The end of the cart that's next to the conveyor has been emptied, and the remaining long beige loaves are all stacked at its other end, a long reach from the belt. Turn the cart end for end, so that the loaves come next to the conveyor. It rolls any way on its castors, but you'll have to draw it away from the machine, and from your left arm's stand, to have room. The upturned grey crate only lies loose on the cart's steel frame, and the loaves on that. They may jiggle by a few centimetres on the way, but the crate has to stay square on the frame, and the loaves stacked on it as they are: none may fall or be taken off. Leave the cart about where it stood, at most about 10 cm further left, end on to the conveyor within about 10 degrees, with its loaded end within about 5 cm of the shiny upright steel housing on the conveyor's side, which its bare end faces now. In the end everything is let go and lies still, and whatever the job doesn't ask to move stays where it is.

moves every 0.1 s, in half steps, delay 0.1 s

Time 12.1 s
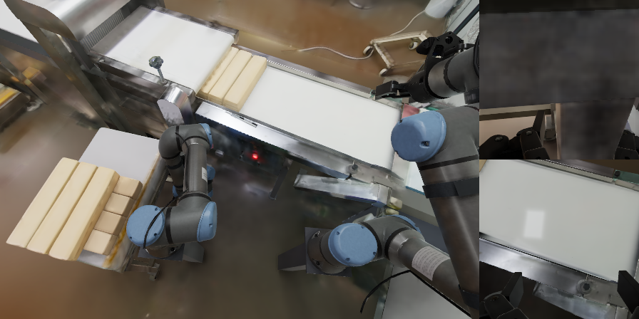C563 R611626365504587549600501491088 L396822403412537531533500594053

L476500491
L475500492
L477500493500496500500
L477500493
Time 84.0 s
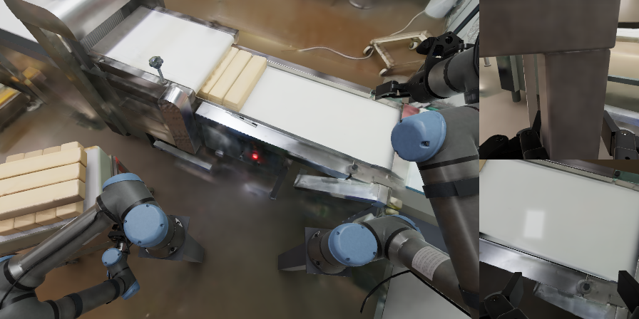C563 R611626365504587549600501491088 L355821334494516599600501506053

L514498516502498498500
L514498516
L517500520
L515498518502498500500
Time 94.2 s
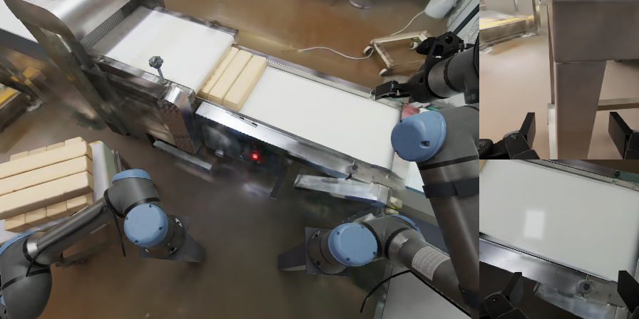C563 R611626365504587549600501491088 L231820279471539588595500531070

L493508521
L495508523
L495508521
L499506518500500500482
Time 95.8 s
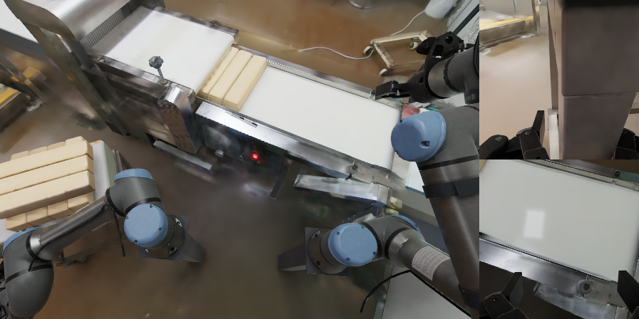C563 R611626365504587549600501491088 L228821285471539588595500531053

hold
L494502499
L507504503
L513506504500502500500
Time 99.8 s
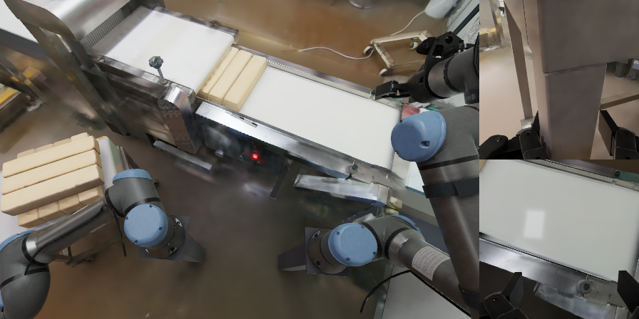C563 R611626365504587549600501491088 L246821287489533594599500512054

L523506503
L525506502502504498500
L531506502
L527506502
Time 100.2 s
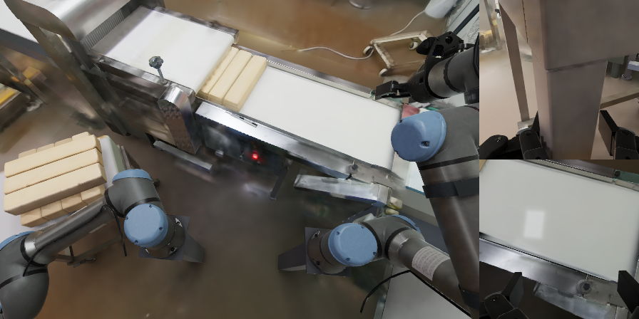C563 R611626365504587549600501491088 L250821287491532594600500510054

L529506502502502498500
L529504502
L529504502502504500500
L529504502
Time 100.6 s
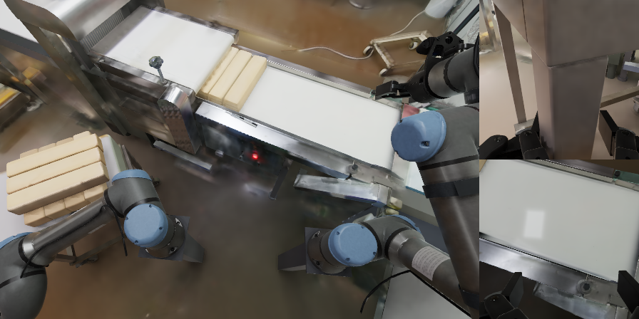C563 R611626365504587549600501491088 L254822287492531595600500508054

L526504500502504500500
L528502500504504497500
L528502500
L522504501
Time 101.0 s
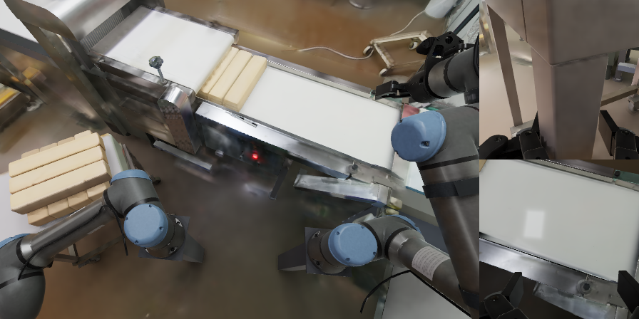C563 R611626365504587549600501491088 L258822287494530595600500506054

L522504501
L522504501
L529502502502502500500
L527502502
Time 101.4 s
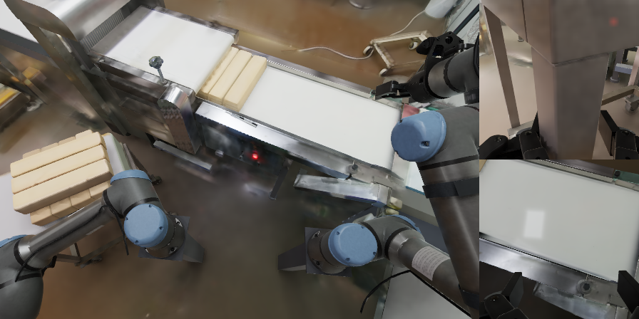C563 R611626365504587549600501491088 L261822286494529595600500506054

L529502502
L528504500502500498500
L526504500
L526504500
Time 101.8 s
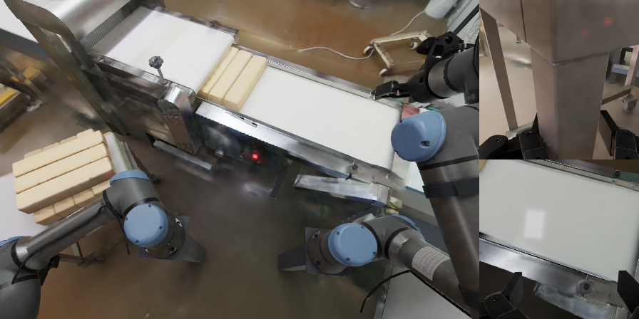C563 R611626365504587549600501491088 L265822286494529596600501506054

L528502500502502498500
L528502500
L526502500504502499500
L522502501
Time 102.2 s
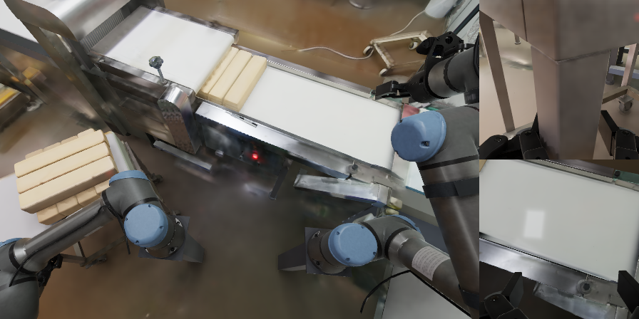C563 R611626365504587549600501491088 L269822286495528596600500506054

L522502501
L525504502502498498500
L527504502
L527504502
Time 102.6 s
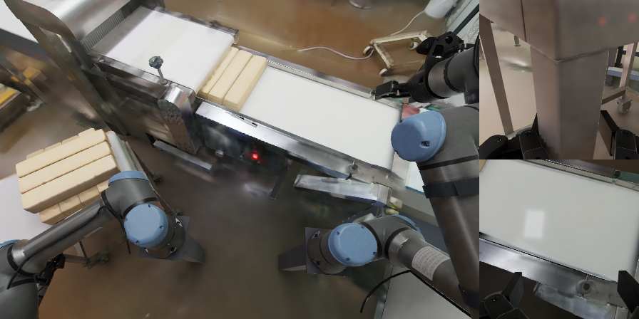C563 R611626365504587549600501491088 L272821286494527596600501506054

L529502502
L529502502502500500500
L529502502
L527502502
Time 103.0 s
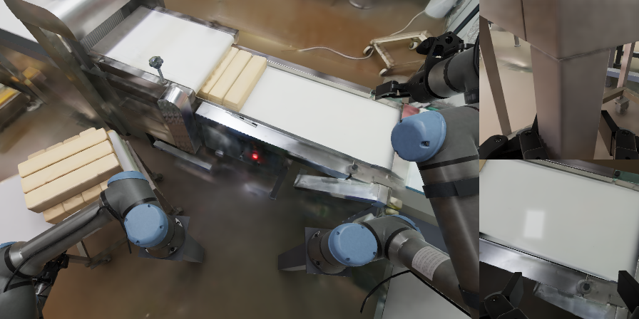C563 R611626365504587549600501491088 L277822286493526596600500507054

L527502502502498498500
L527502502
L526502500
L522502501
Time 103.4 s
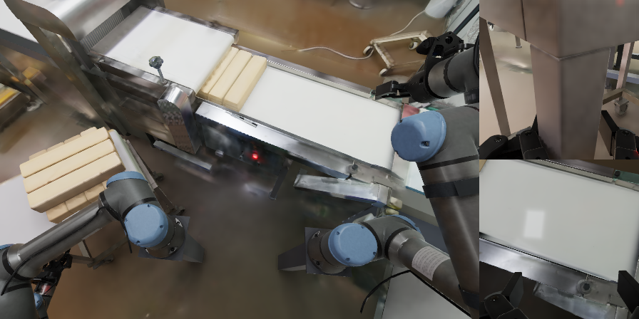C563 R611626365504587549600501491088 L280822286492525596600500508054

L522502501
L523502503502498500500
L527502502
L527502502
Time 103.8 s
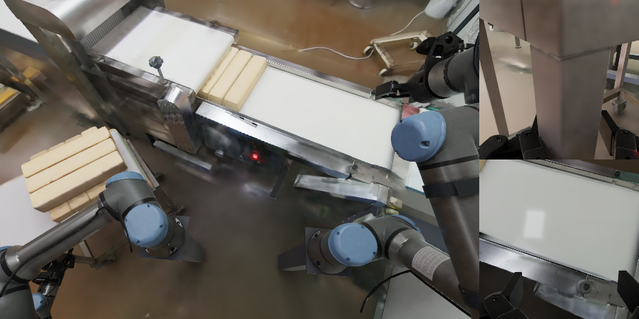C563 R611626365504587549600501491088 L284822285491525597600500509054

L527502502
L529502502502498500500
L527502502
L527502502
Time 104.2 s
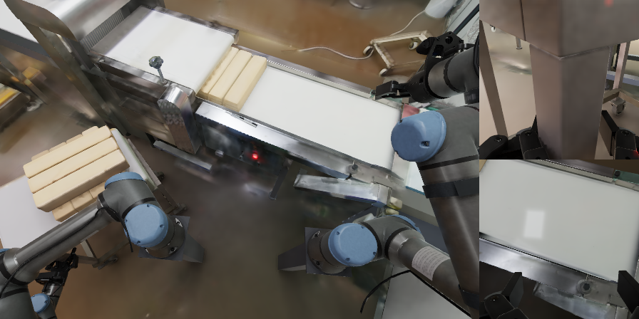C563 R611626365504587549600501491088 L288822285490524597599501510054

L527502502
L529502502502500498500
L527502502
L521502503502498500500
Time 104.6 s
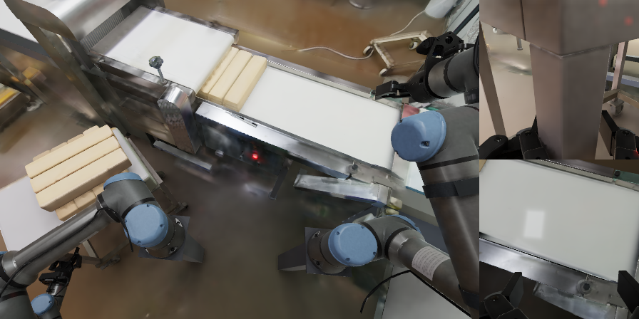C563 R611626365504587549600501491088 L291822285489524597599500511054

L521502503
L523502503502498500500
L527502504
L529502504502498498500
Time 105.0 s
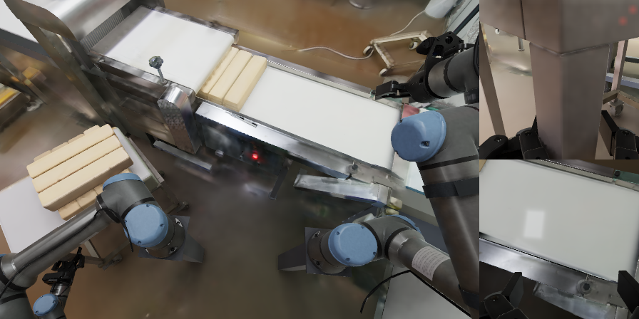C563 R611626365504587549600501491088 L295822285488523597599501513054

L529502504
L529502504
L527502504502498500500
L527500504
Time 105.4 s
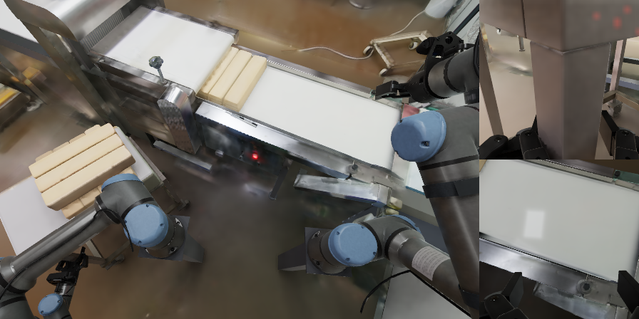C563 R611626365504587549600501491088 L298822286487522597599500514054

L527500504
L525502504502498500500
L527502504
L521502505
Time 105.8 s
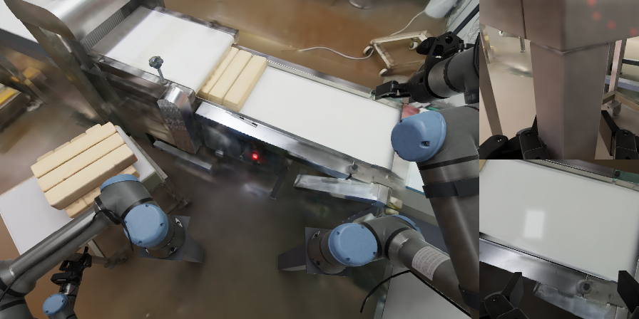C563 R611626365504587549600501491088 L303821286485521596599501516054

L523502505
L523502505502498498500
L529502506
L527502506
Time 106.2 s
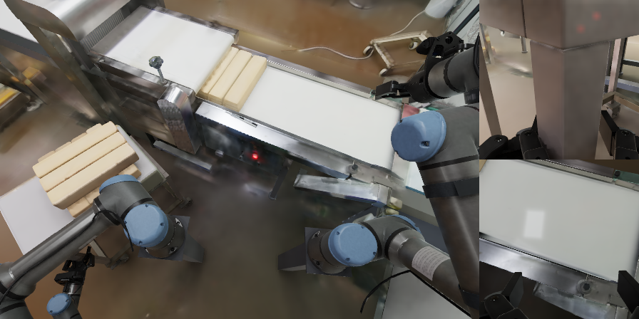C563 R611626365504587549600501491088 L306822286483521596599500517054

L527500506502498500500
L527500504
L527500506
L525502504500498500500
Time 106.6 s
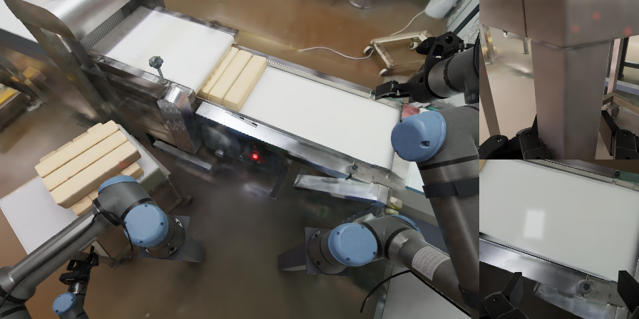C563 R611626365504587549600501491088 L310821286482520596598500519054

L527502506
L527502506
L527500504502498500500
L523500505
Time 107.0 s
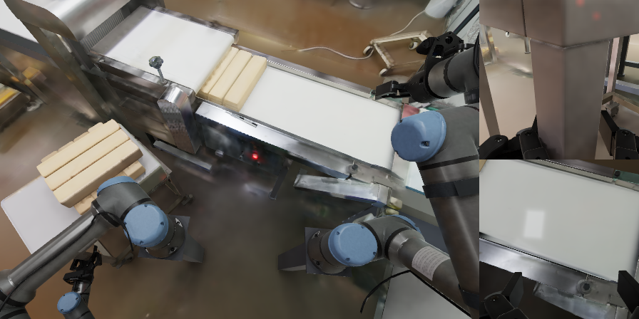C563 R611626365504587549600501491088 L314822287480520596598501520054

L523500505
L521502505502498498500
L527502506
L527502506
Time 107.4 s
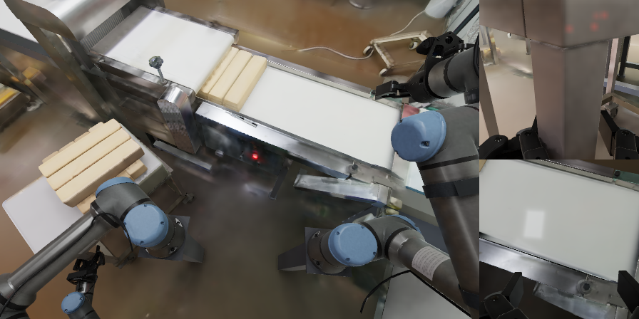C563 R611626365504587549600501491088 L317821287479520596598501521054

L527502508502498500500
L529502508
L527502508
L527502508502498500500
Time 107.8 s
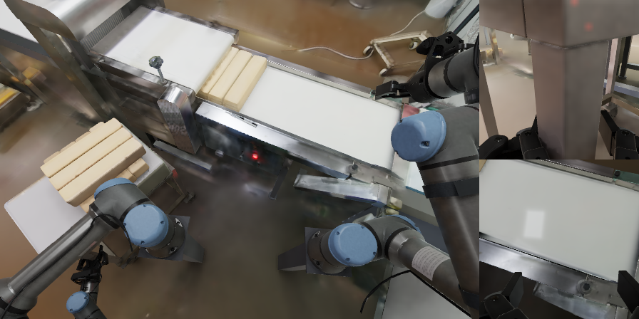C563 R611626365504587549600501491088 L321821287477519595597500523054

L529502508
L529502508
L529502508502498498500
L524502509
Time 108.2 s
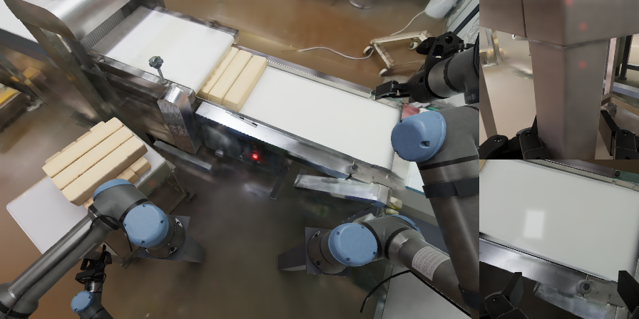C563 R611626365504587549600501491088 L325821287475519595597501525054

L524502511
L524502511502498500500
L528502512
L528502512
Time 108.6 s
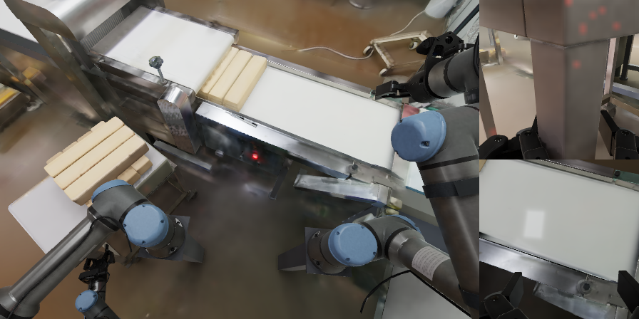C563 R611626365504587549600501491088 L328821288474519595596501527054

L526502512504498499500
L530502512
L530500512
L528500512502498498500
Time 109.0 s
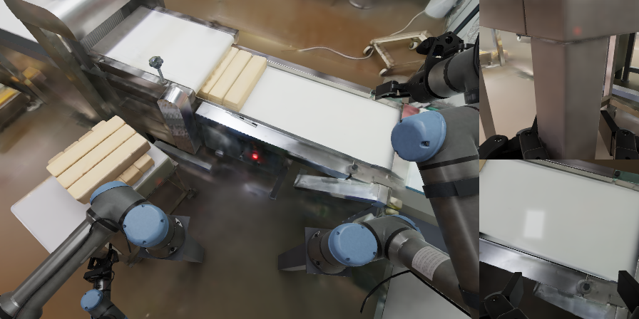C563 R611626365504587549600501491088 L332821289472517594596501528054

L526500512
L526502512
L528502512502498500500
L524502513
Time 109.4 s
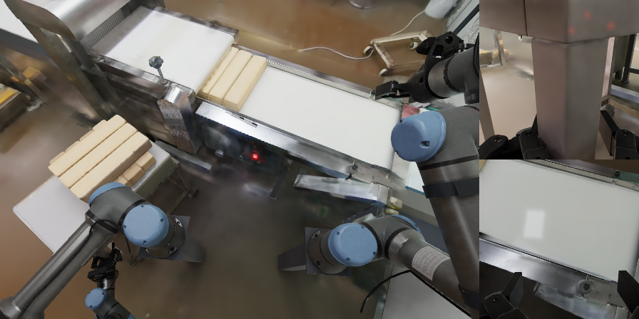C563 R611626365504587549600501491088 L336821290470517594595500530054

L524500513
L522500511
L528500512502498500500
L528502512
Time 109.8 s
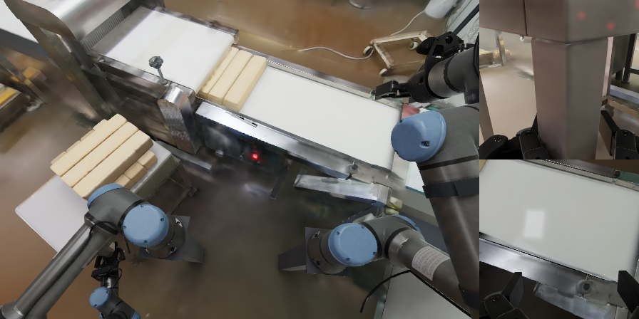C563 R611626365504587549600501491088 L339821291469517594595500531054

L528500512
L526500512502498500500
L526500512
L526500514
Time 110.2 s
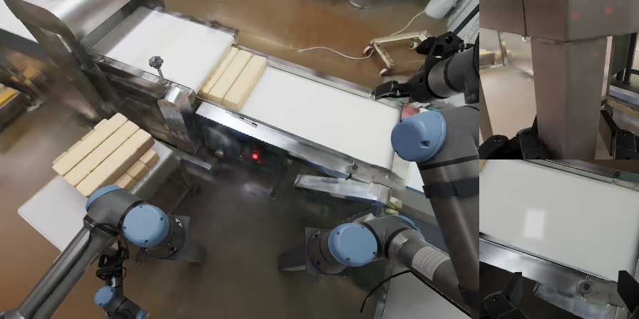C563 R611626365504587549600501491088 L343821291468517593595501533054

L526500512504500499500
L528500514
L528500512504498499500
L522500511
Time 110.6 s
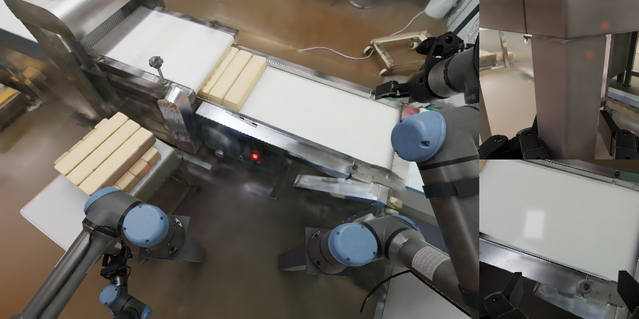C563 R611626365504587549600501491088 L347821292466515593594501534054

L522500511502498498500
L522500511
L526500512502498500500
L524500513
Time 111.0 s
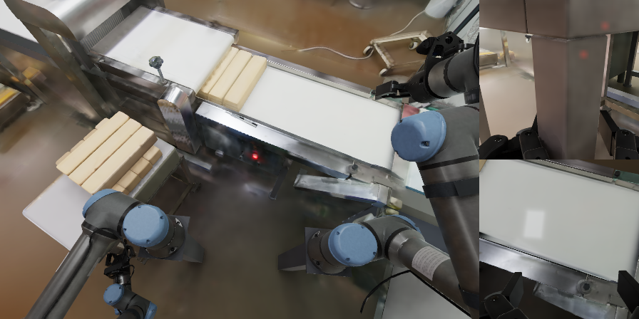C563 R611626365504587549600501491088 L350821293465516592593500536054

L522500513502498500500
L520500513
L520498511
L518498512502498500500
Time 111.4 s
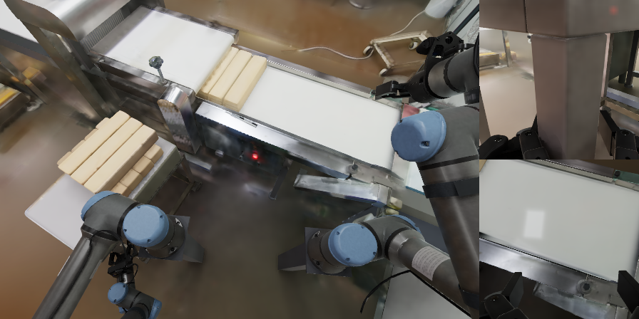C563 R611626365504587549600501491088 L353822294463515592593500537054

L518498510
L514500510
L514500510
L514500510
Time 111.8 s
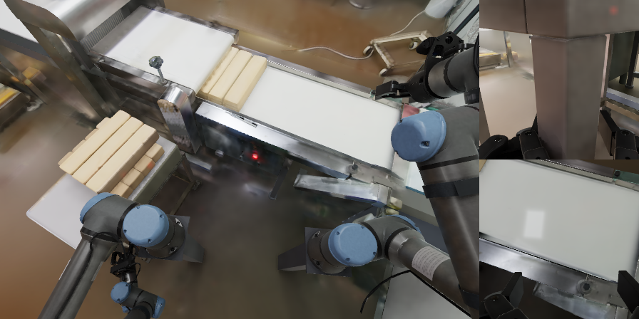C563 R611626365504587549600501491088 L355821295462515591592500538054

L514500510
L511500508
L509498509502500500500
L511498508
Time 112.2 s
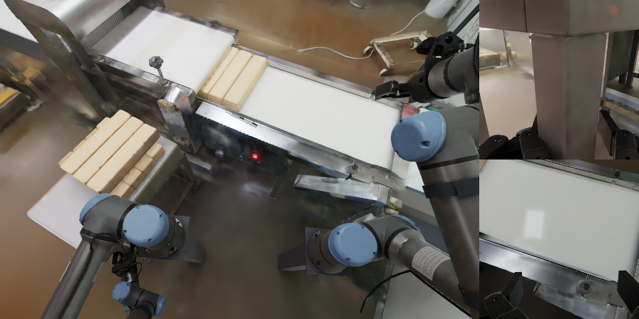C563 R611626365504587549600501491088 L357822295462515591592500538054

L509498509
L509500509
L509500509
L511500508502500500500
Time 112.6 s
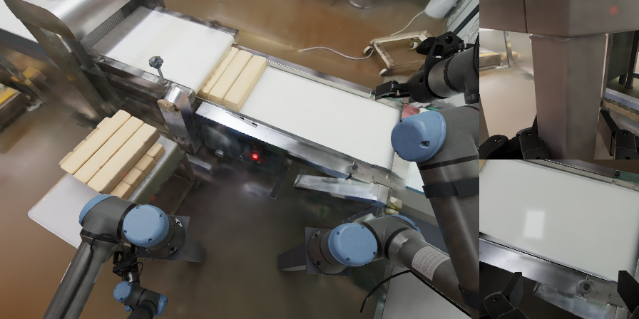C563 R611626365504587549600501491088 L358821295462515591592500539054

L509498509
L509498509
L509498509
L509498509
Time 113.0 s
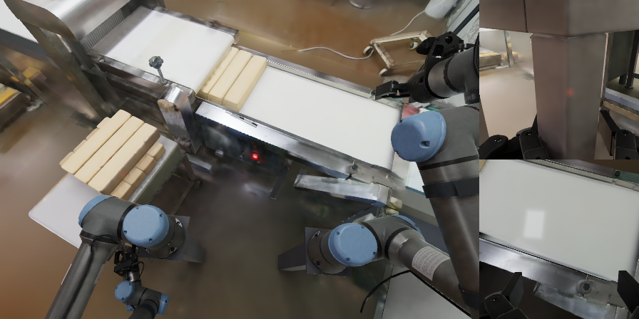C563 R611626365504587549600501491088 L359821295461515591592500539054

L507500509502500500500
L505500507
L505500507
L505498507
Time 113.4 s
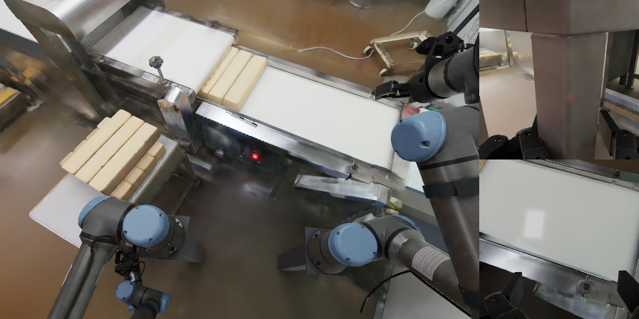C563 R611626365504587549600501491088 L359822296461514591592500540054

L505498507
L505498507
L503498508
L503498508
L503498508
L500498498502500500535
L496498488502500500535
L511472452502500500534
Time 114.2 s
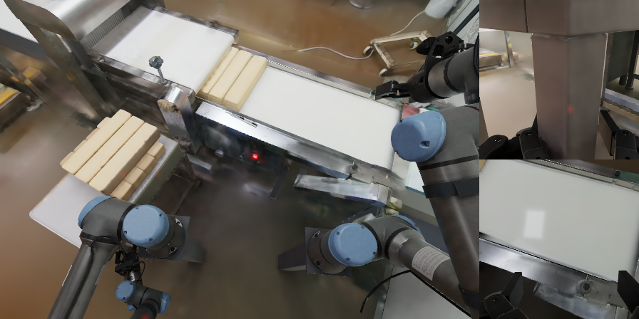C563 R611626365504587549600501491088 L360821296461514591592500540059

L526448417500500500524
L542428399500500500512
L544428401
L536426400
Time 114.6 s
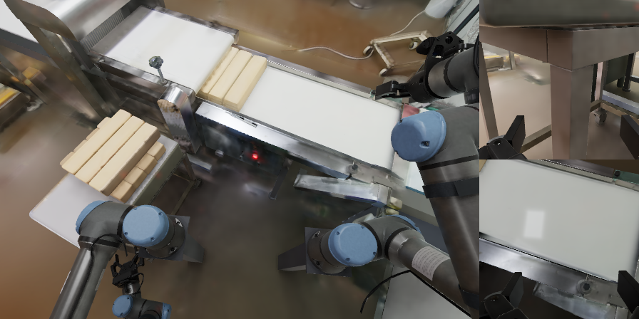C563 R611626365504587549600501491088 L364812281461514591592500539088

L530426399502498502500
L515452437
L506482473
hold
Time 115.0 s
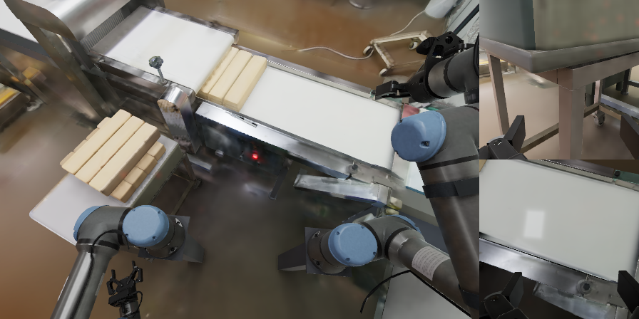C563 R611626365504587549600501491088 L369801266460513591592500540088

hold
hold
hold
hold
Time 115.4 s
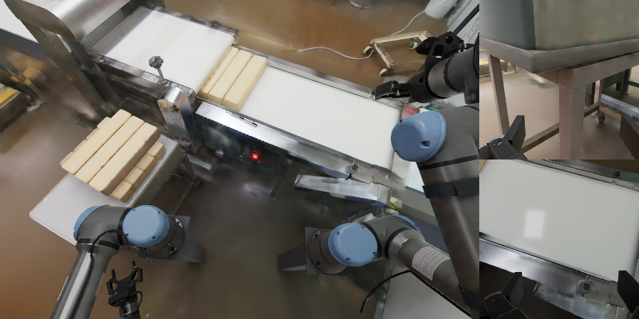C563 R611626365504587549600501491088 L369801266460513591592500540088

hold
hold
hold
hold
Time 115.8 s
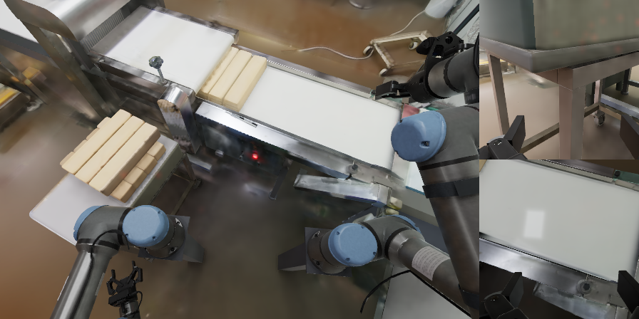C563 R611626365504587549600501491088 L369801267460513591592500540088

hold
hold
hold
hold
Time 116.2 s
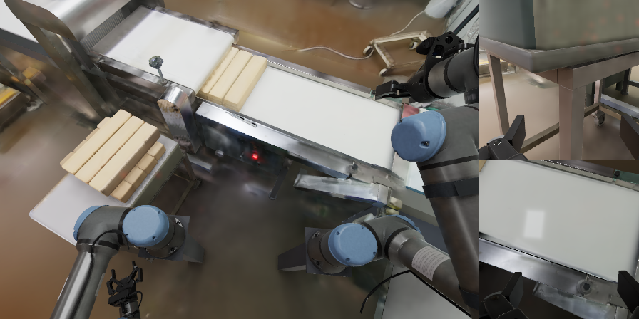C563 R611626365504587549600501491088 L369801267460513591592500540088

done
